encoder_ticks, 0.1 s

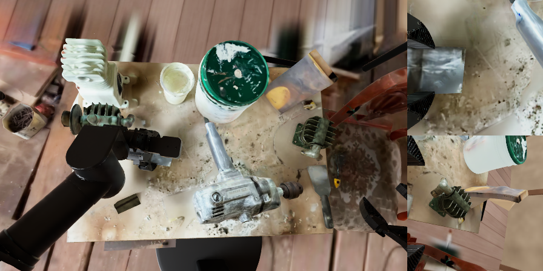R joints 59 -8 -46 -160 -28 45 32, 258 -322 234, 77 25 -59, 29 -96 -3, 105. L joints -37 62 -63 -105 -5 25 -62, 373 256 36, -4 -25 -97, -99 15 0, 63. Camera 288 199 859, 17 -12 -98, -1 -99 12
2721,1958,1522,227,1726,2559,2414,105,1627,2749,1331,858,1988,2337,1346,63

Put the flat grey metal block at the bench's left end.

2721,1958,1522,227,1726,2559,2414,105,1657,2783,1330,789,1998,2376,1377,22
